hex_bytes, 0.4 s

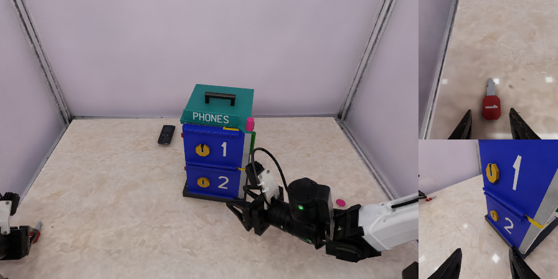R 73 516 397, -71 29 64, 68 7 73, 59. L -467 624 365, -3 69 72, 100 0 5, 46. Camera 664, 0 65 76, 100 0 0

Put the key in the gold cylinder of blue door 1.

8008008008008008005B37A17FC8778017EB803824
